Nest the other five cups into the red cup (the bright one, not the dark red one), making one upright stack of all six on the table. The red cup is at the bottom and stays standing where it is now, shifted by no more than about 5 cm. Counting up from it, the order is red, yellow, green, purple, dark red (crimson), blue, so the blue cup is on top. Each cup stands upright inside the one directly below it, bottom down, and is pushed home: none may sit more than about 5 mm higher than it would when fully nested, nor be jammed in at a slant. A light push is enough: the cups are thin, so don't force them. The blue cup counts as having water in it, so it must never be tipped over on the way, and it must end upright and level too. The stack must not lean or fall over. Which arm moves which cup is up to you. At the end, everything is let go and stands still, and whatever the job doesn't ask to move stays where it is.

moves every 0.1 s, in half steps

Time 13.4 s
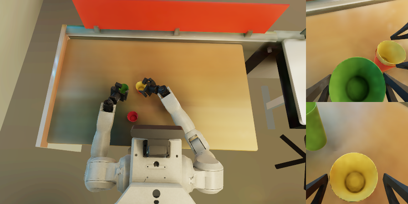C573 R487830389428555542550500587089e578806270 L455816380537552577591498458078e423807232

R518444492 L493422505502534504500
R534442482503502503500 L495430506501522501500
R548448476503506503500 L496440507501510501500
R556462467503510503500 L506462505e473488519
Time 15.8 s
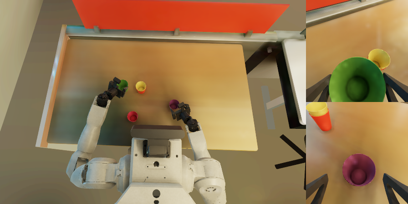C573 R551825347463555575589500545089e592800200 L456803381547552571584499446078e402798241

R518508497
R509504505
R508502509
R501498514 Le478486504
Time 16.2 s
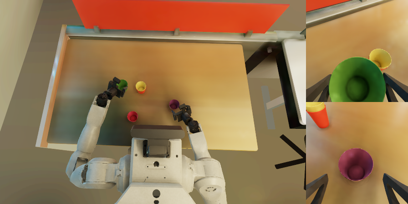C573 R553829346463555575590500544089e593800198 L456802381546552572584499446078e401797241

R497498516 Le475484504
R494496516
R494494519
R494492519
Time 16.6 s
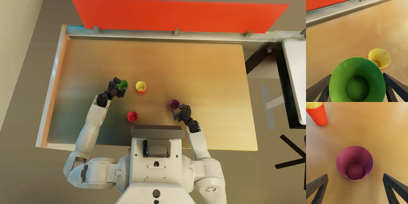C573 R553832347463555575590500544089e592800199 L456803381547552571584499446078e398796241

R495492517
R492488515 Le480488504
R494484513 Le480488504
R495482512
